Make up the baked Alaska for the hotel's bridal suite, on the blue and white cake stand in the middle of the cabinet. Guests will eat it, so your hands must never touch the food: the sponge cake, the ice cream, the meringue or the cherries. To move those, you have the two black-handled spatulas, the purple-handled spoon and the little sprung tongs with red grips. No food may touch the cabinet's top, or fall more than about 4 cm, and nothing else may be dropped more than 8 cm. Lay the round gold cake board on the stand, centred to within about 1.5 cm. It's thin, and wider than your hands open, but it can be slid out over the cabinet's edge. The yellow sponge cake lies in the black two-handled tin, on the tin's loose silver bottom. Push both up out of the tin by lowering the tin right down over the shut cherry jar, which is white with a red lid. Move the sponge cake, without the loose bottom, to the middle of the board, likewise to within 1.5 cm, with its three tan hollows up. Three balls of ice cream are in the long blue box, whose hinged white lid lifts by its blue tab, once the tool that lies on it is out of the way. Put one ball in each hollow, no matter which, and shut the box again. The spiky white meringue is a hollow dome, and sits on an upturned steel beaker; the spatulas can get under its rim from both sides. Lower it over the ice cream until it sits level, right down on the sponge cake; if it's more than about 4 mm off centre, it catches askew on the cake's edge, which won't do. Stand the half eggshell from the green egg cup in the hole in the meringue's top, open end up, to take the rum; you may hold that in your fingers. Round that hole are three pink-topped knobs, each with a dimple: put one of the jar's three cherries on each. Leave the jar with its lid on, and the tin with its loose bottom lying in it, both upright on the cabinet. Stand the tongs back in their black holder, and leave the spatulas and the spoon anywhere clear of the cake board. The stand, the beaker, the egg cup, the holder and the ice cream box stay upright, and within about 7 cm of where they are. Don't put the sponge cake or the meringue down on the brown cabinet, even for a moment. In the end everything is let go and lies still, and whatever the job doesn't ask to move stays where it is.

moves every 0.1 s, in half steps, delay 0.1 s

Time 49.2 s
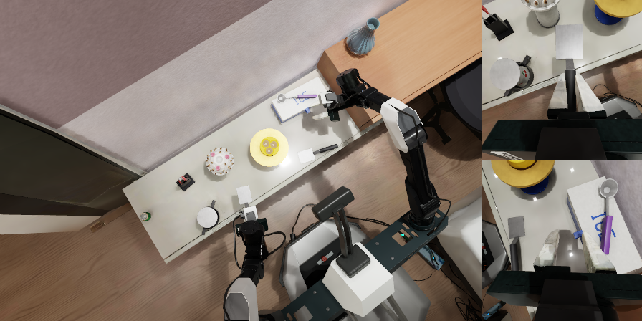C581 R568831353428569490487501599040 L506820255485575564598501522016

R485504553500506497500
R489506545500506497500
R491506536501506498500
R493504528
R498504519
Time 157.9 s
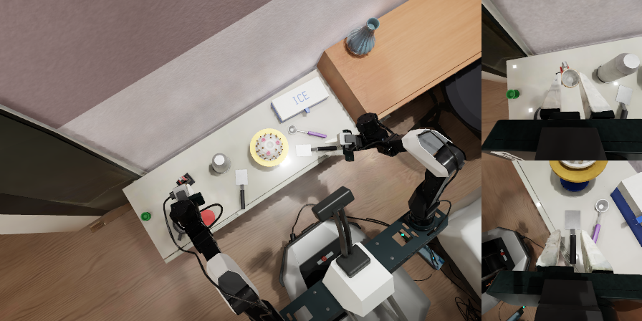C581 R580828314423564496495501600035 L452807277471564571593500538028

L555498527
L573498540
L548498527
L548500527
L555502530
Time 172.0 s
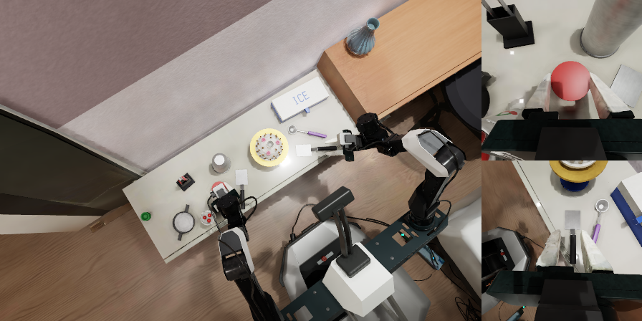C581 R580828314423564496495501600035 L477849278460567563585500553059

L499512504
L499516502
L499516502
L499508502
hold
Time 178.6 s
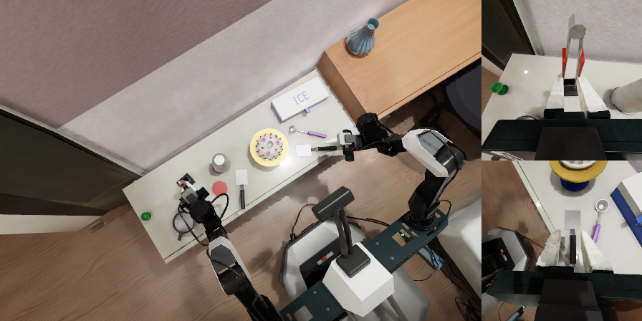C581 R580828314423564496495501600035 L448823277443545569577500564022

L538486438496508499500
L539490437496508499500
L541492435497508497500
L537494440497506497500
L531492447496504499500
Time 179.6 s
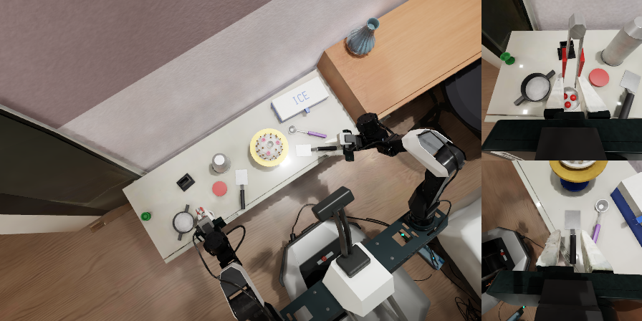C581 R580828314423564496495501600035 L464822254452552571583500556022

L509494486
L509494486
L509492486499502502500
L509494486
L507492488
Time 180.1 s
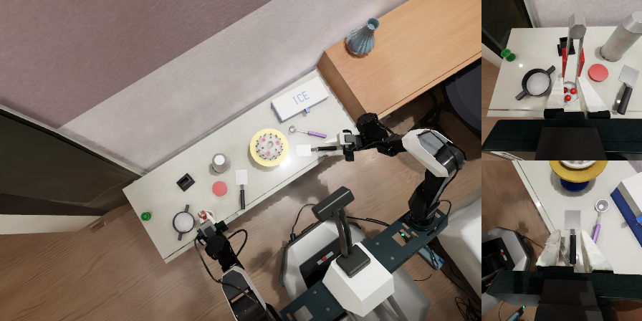C581 R580828314423564496495501600035 L466821251454553571584500555022

L505496491
L503494497
L500494500
L500494500
L499494502
L500494500
L500496500
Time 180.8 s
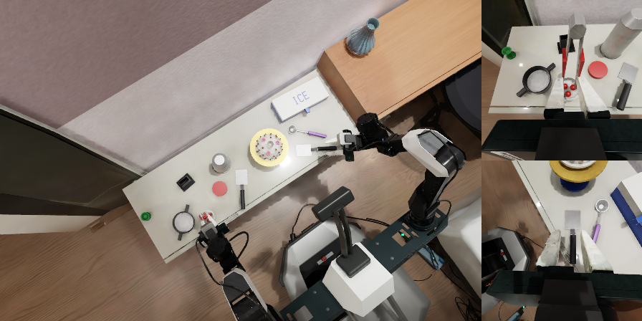C581 R580828314423564496495501600035 L467822249454553571584500555022

hold
hold
hold
L506510489498502499500
L511520480
L508522481497500497500
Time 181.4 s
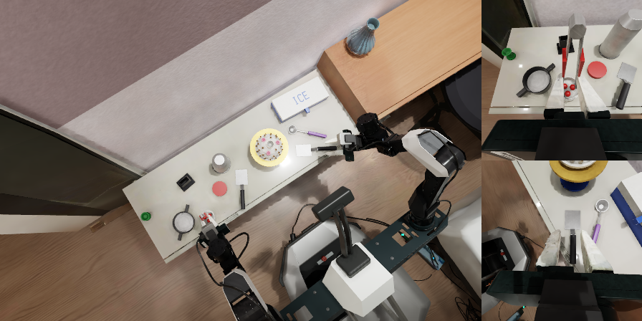C581 R580828314423564496495501600035 L468821248454552572584500554022

L505526488
L500522497
L501524498
L501520498
L501518498
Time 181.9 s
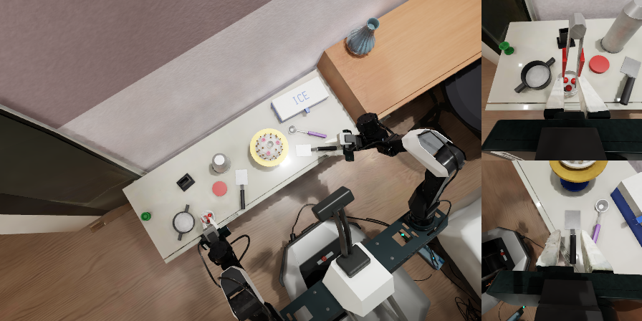C581 R580828314423564496495501600035 L468826247454553572584500554022

L500518500
L501520498
L501520498
L501512498498500499491
L501508498498500499491
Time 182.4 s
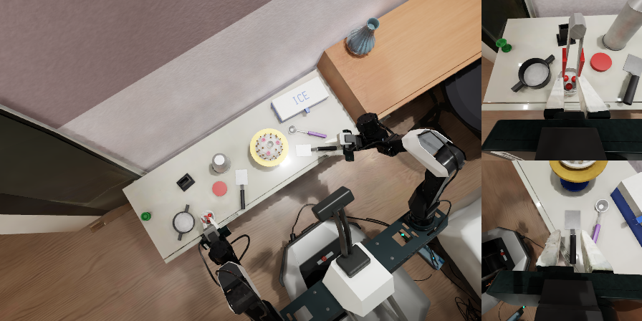C581 R580828314423564496495501600035 L468829247454553572584500554020

L500504500498500499495
L500504500
hold
L500504500
hold
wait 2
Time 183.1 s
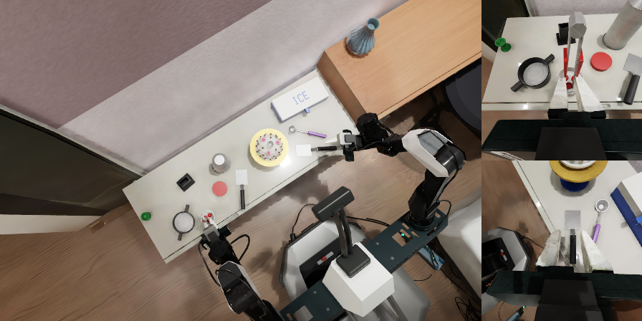C581 R580828314423564496495501600035 L468829247455553572584500554015

hold
L501482498
L501460498
L511446512503502503500
L520438527506506505500
L542454540506512502500
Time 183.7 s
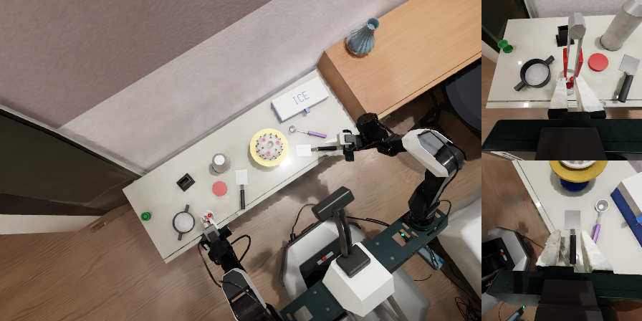C581 R580828314423564496495501600035 L471823248456555571585500552015

L553466549509514502500
L551476548507514501500
L553484546504514501500
L557482550504514501500
L555484546506514499500
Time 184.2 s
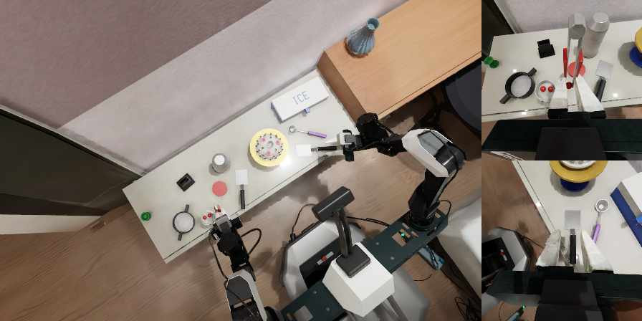C581 R580828314423564496495501600035 L481818257462552577590500544015

L555484546506514499500
L556484549504514501500
L553482546504514501500
L553482546506514499500
L556480549506514499500
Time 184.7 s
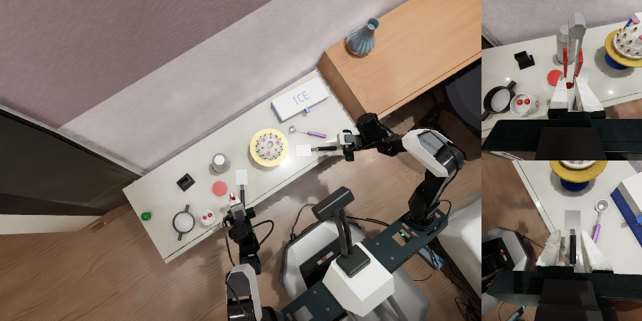C581 R580828314423564496495501600035 L494814268471550582594500533015

L552484543503514500500
L554482545503514500500
L556480549506514499500
L554482545506512499500
L552484543504512501500
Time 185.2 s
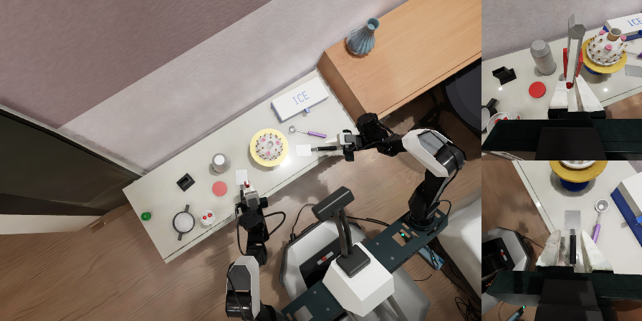C581 R580828314423564496495501600035 L506811278481548586598499522015

L557482547504514501500
L552482543506512499500
L550482546504512498500
L549482554503512500500
L543482551504510501500
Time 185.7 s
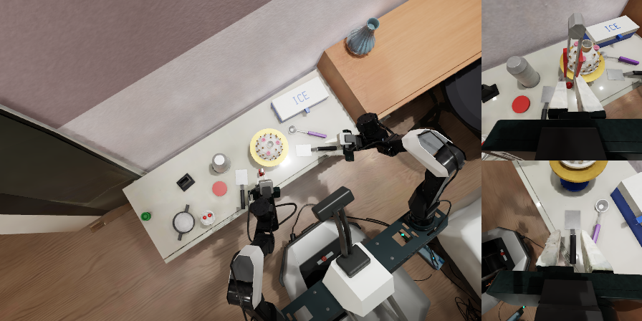C581 R580828314423564496495501600035 L519807290492546588600500509015

L530488551504506501500
L519492549503504500500
L514492546
L512492539503504500500
L511492530
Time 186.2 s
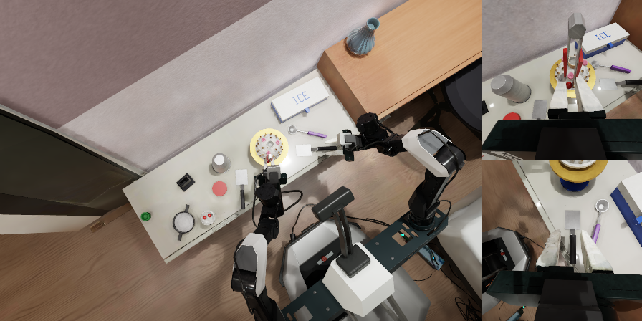C581 R580828314423564496495501600035 L524806300495545589600500506015

L505494525
L501494521
L500494518
L499496517
L499496517
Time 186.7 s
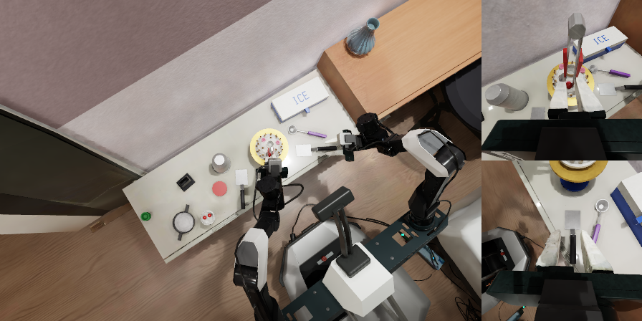C581 R580828314423564496495501600035 L525806305496545589600500505015

L499496517
L498496512
L499496507
L497498503
L499496502
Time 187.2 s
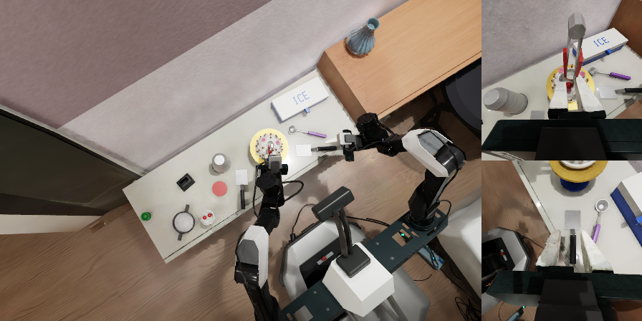C581 R580828314423564496495501600035 L525806308496545589600500504015

L499496502
L499496502
hold
L500506500
L500512500
L498518499
L500518497
L500516497
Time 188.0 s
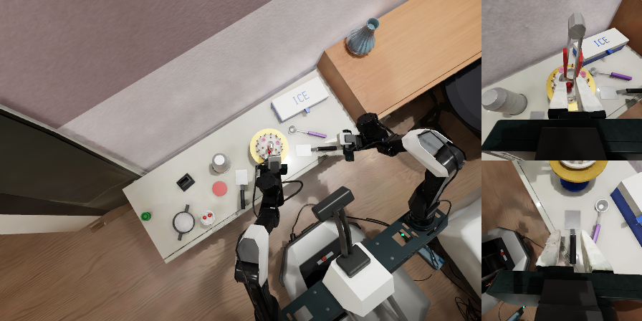C581 R580828314423564496495501600035 L525807308496544590600500505015

L501516498
L500514500
L500510500
hold
hold
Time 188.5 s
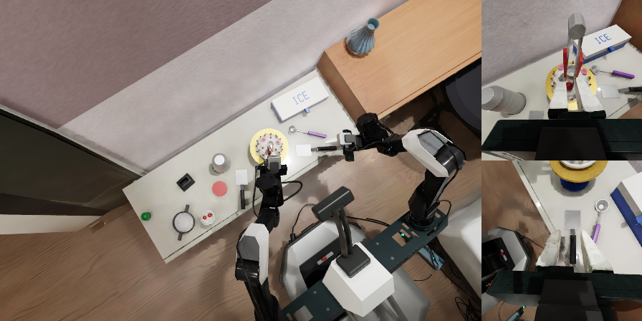C581 R580828314423564496495501600035 L525810308496544590600500505015

hold
L501502498500500500505
L501502498500500500505
hold
hold
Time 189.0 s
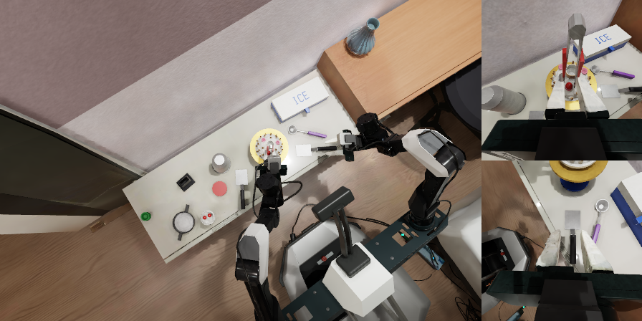C581 R580828314423564496495501600035 L525810308496544590600500505020

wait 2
L500478500
L498456499
L482454485503488500500
L462462471506478499500
L455492455501474498500
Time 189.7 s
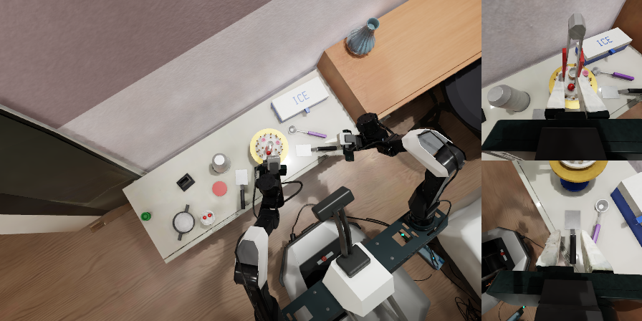C581 R580828314423564496495501600035 L522805306491544589600501509020

L450510448498470499500
L457514454498476499500
L455510455500476500500
L446510450500470500500
L453510456500474500500
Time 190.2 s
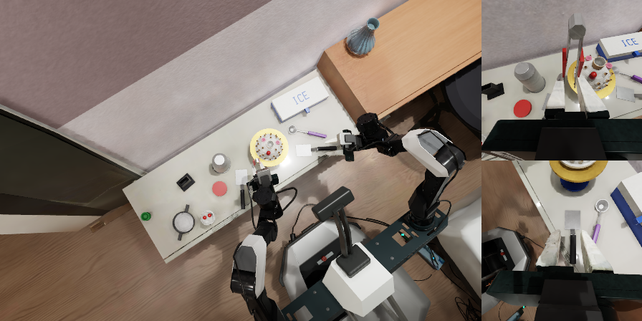C581 R580828314423564496495501600035 L511807295472545585595500531020

L455510457500476500500
L450512451500472500500
L455510455500474500500
L455510455500474500500
L448512449500470500500
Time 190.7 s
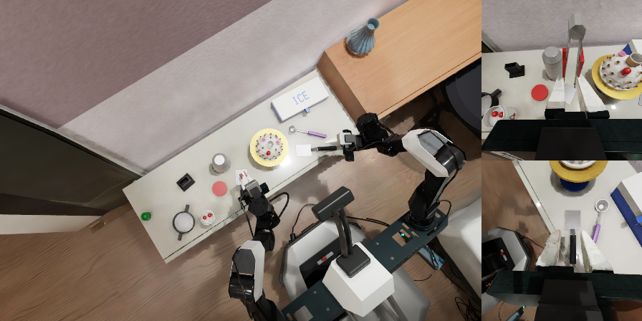C581 R580828314423564496495501600035 L499811283452545576584500553020

L455510457500476500500
L455510457500476500500
L448512449500470500500
L455510455500474500500
L455510455500474500500
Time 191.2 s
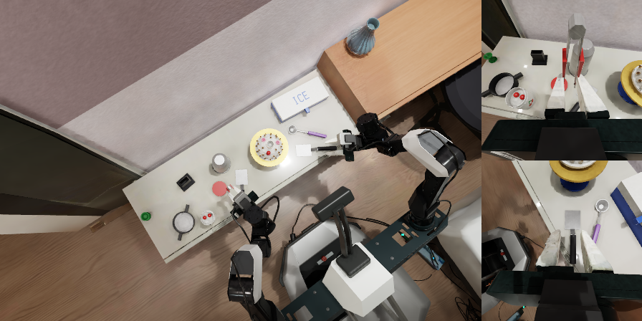C581 R580828314423564496495501600035 L489814273438545564572499570020

L448510449502470501500
L453510456500474503500
L455512455499476502500
L451514449500472500500
L455510455499474502500
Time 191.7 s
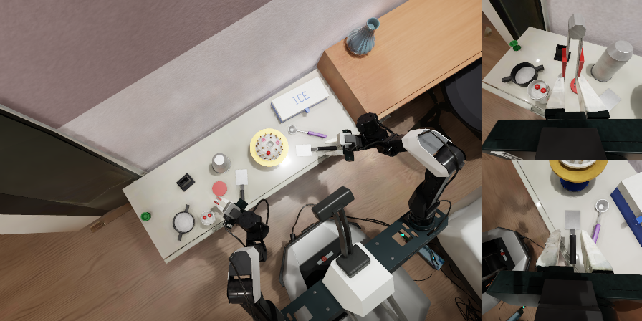C581 R580828314423564496495501600035 L477818261424545547552499585020

L461508463499478502500
L466506466500480500500
L470506467500482500500
L475502474500486500500
L479502478499488502500
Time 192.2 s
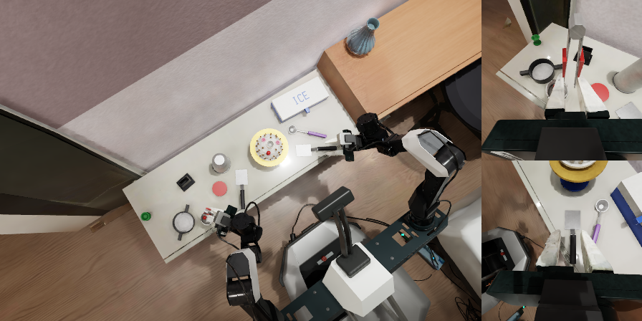C581 R580828314423564496495501600035 L470820254418545536540499592020

L486500486499492502500
L489500488500494500500
L489502488500494500500
L487500487500492500500
L487500487500492500500
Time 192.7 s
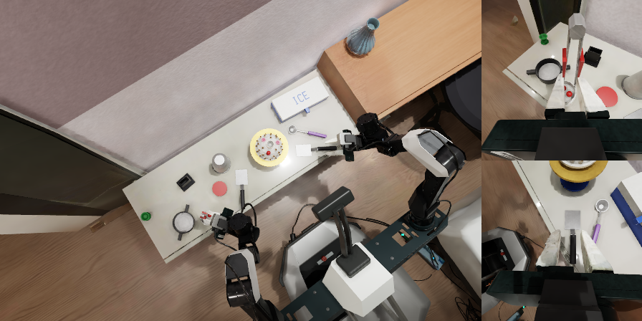C581 R580828314423564496495501600035 L467821250416546530534500594020

L486498489502492501500
L489496491502494501500
L494496495
L497496497
L496496499
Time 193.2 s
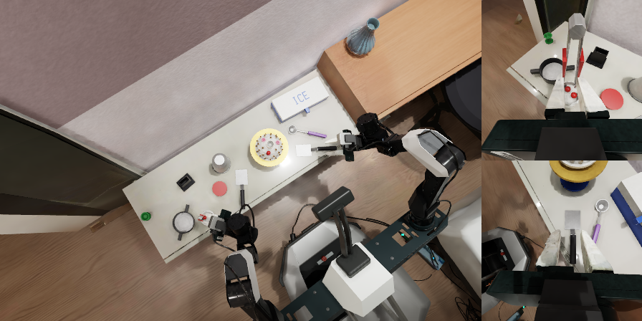C581 R580828314423564496495501600035 L465822249415546528531500595020

L496496499
L497496500
hold
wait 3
L503514500
L503524500
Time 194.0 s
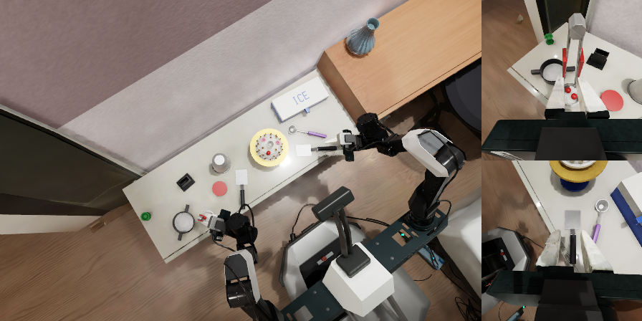C581 R580828314423564496495501600035 L465821249415545527530499595020

L504530498497502500500
L503528497
L501524498
L501522498
L501516498
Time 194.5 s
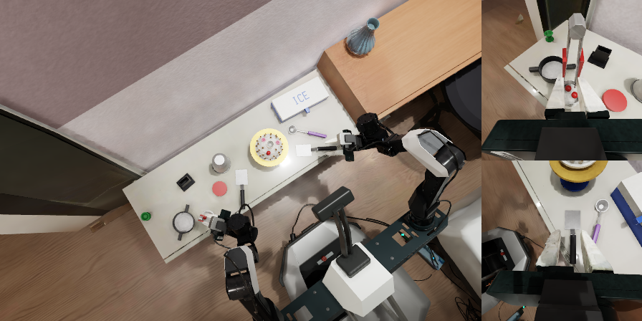C581 R580828314423564496495501600035 L465826249414544527530499596020

L501516498
L500518500
L501522498
L501516498
L503510500498502499492
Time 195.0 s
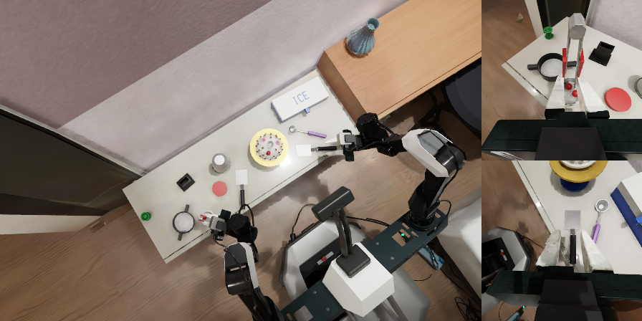C581 R580828314423564496495501600035 L465829249414544527530499596020

L502506501498502499492
L500504500498502499495
L500504500
L501504498
hold
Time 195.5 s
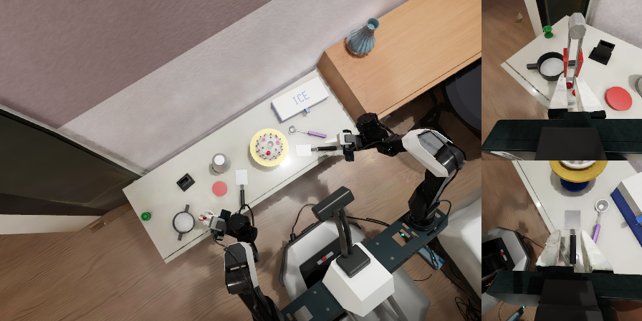C581 R580828314423564496495501600035 L465829249415545527530499595015

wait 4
L500480500
L500458500
L505440509502502501500
L512428523506504502500
L527424540506510502500
L538420555504516501500
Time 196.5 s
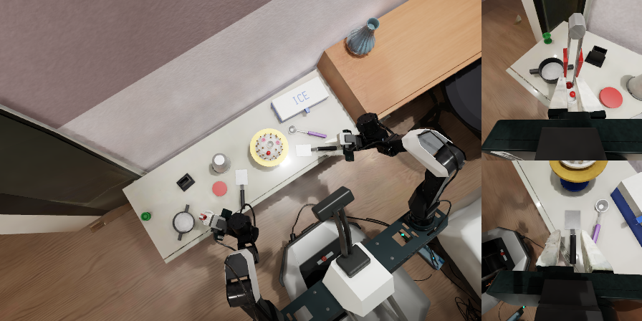C581 R580828314423564496495501600035 L467820251416546529534502594015

L544418563506520499500
L546418564506520499500
L546434561506518499500
L544448560506518499500
L537464549503514500500
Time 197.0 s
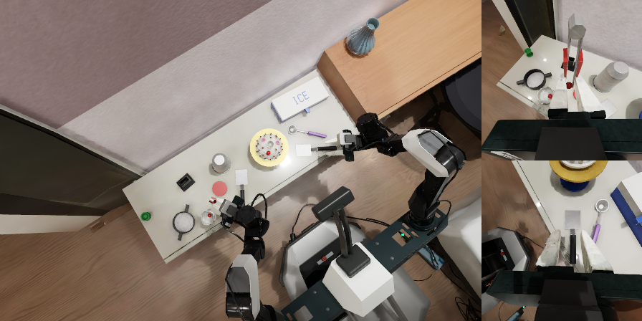C581 R580828314423564496495501600035 L477804265422545544549501587015

L540476552501516498500
L545486558501518498500
L542488556503518500500
L544492557503518500500
L546494561503520500500
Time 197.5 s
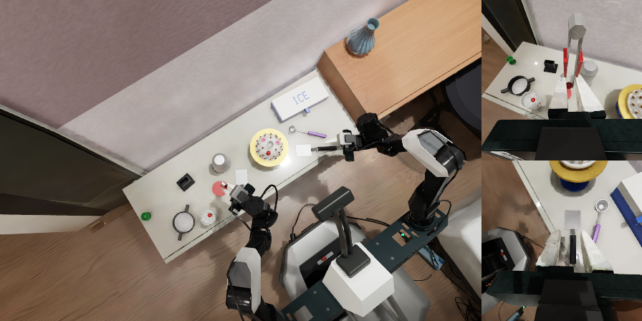C581 R580828314423564496495501600035 L486800277429545554561501579015

L544496557501518498500
L545496555501518498500
L547494559503520500500
L543494554503518500500
L543498554501516498500
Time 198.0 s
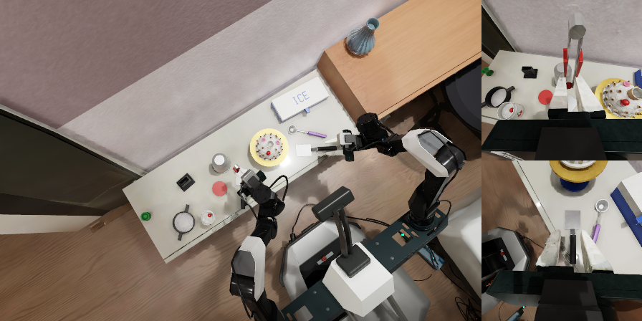C581 R580828314423564496495501600035 L497800291439545566574500568015

L547498559501518498500
L542498556503518500500
L543504554500518500500
L545506558500518500500
L543506554503516500500
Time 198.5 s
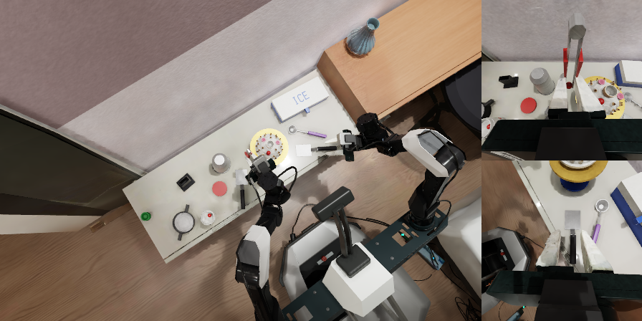C581 R580828314423564496495501600035 L507801304450545574583500555015

L540508549503516500500
L535508542501514498500
L529504537501510498500
L524502530502508501500
L521500525502508501500
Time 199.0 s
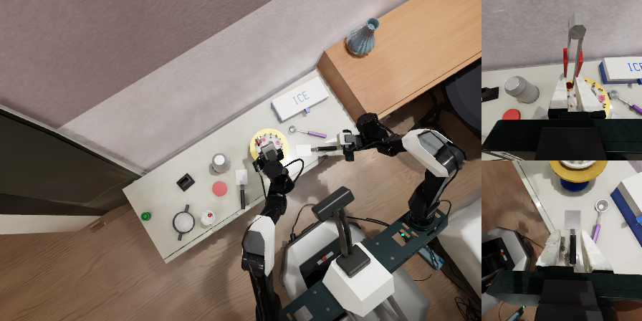C581 R580828314423564496495501600035 L515804315460545580589500545015

L517500520501506498500
L514498517501506498500
L511496515
L511496512503504500500
L513498513
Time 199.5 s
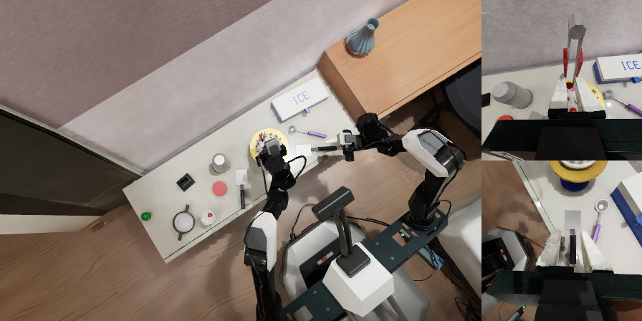C581 R580828314423564496495501600035 L518805319464545582592500540015

L513498513500504500500
L510496510
L505492507
L503490503
L504492501
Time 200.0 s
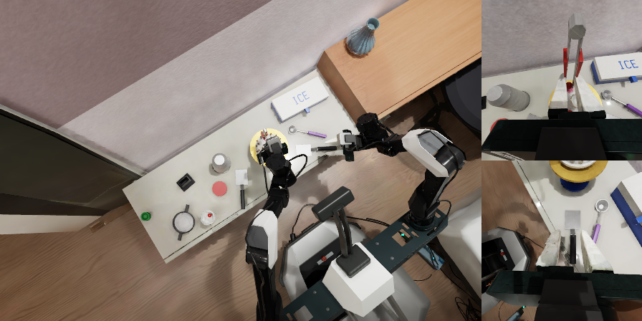C581 R580828314423564496495501600035 L519806321466546582592500538015

L504492501
L504492501
L502494501
L499496502
hold
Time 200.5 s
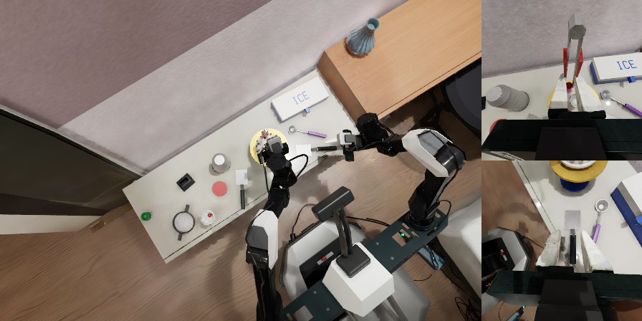C581 R580828314423564496495501600035 L520806321466545583593500538015

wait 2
L501508498
L501514498
L501520496
L501522496
L500520497
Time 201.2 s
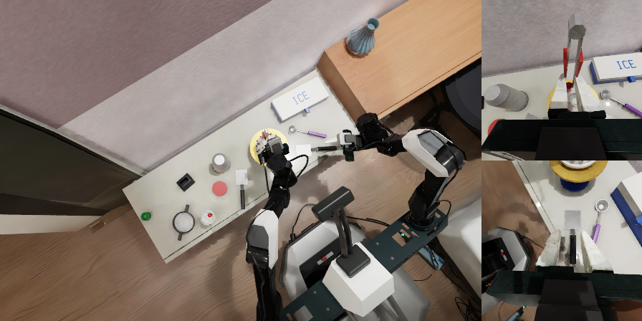C581 R580828314423564496495501600035 L521807320466545583593500538015

L498520499
L497516500
L497512500
L496508499
L496504499
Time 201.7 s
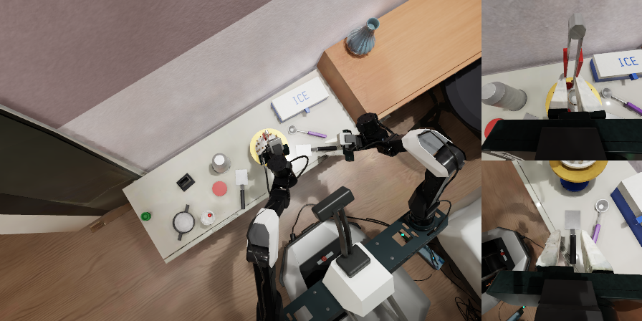C581 R580828314423564496495501600035 L521809320466545583593500538015

L496504499
L497504500
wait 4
L500500500500500500505
L500500500500500500505
hold
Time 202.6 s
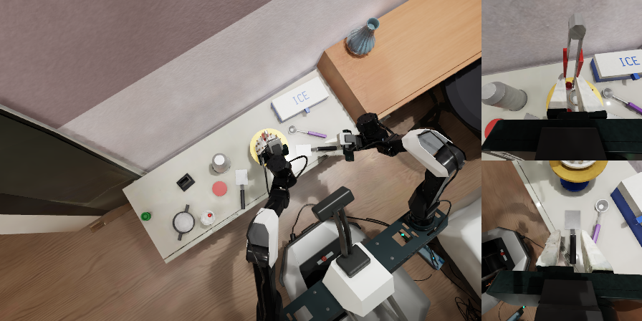C581 R580828314423564496495501600035 L520810320466545583593500538018

hold
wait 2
L498478499
L498456499
L481452476500506500500
L464454455503514500500
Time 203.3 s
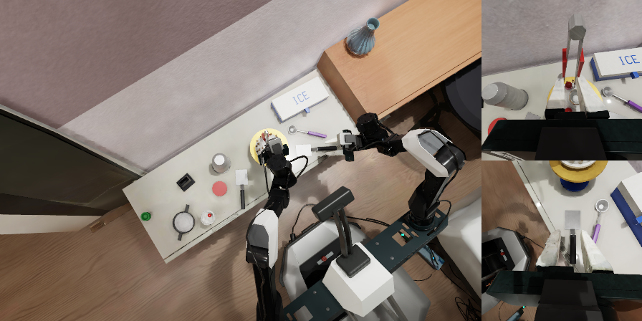C581 R580828314423564496495501600035 L521808319468546582593501536020

L450472441500516500500
L443488437499516502500
L446496437496516502500
L462496458496508502500
L463494459499508502500
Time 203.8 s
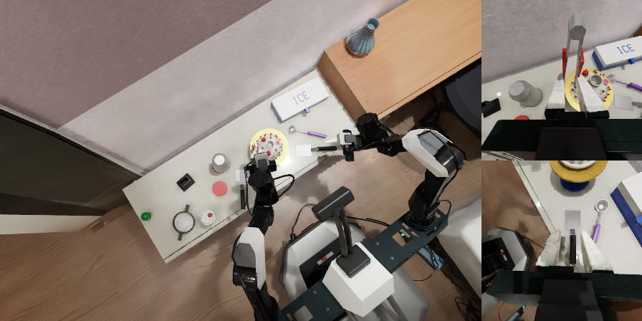C581 R580828314423564496495501600035 L510803307480547586597501523020

L464498449499516502500
L448502434496516502500
L460492457499508502500
L459492458497508503500
L461498450497516500500
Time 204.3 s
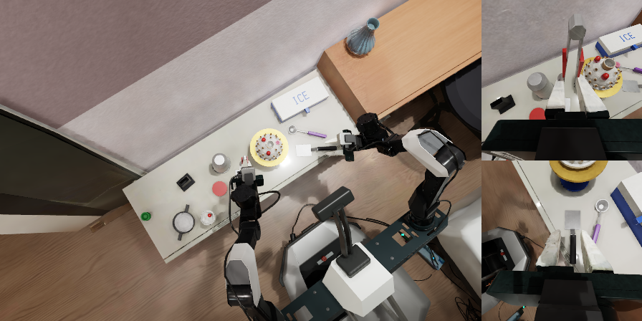C581 R580828314423564496495501600035 L503803296490548587599501511020

L447500435496516502500
L459492458499508504500
L461494460497506503500
L463498451497514500500
L449502437496516502500
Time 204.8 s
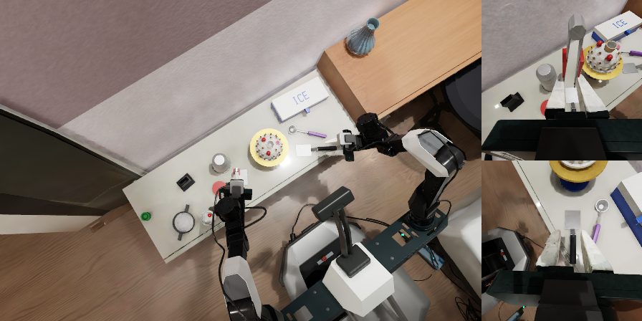C581 R580828314423564496495501600035 L495804285503550587600501496020

L459494458500508503500
L459502458497506503500
L461508450496514502500
L447512438495514503500
L462504461497506503500
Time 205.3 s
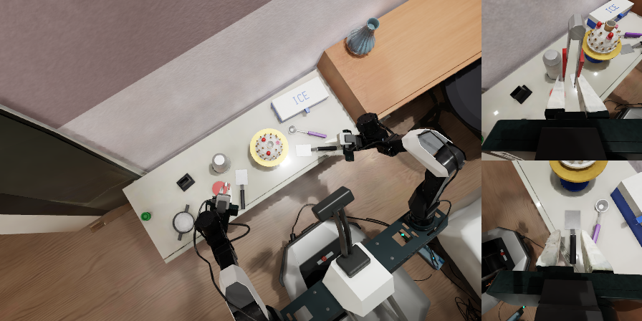C581 R580828314423564496495501600035 L485805272516551584598501480020

L464518465497504500500
L468530458497512500500
L454546446494512501500
L468534463496506499500
L470532470496504499500
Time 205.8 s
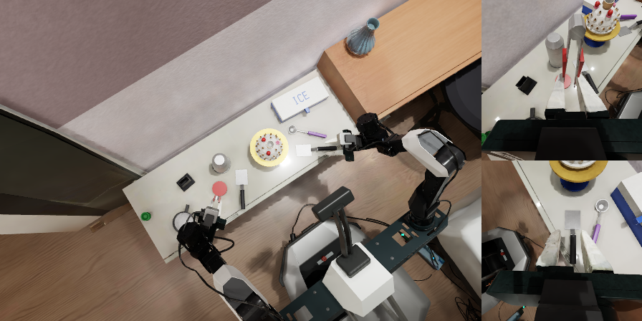C581 R580828314423564496495501600035 L477811262523553582596501473020

L476530470499508502500
L471532469497506500500
L478530474496506499500
L480522481
L488510490
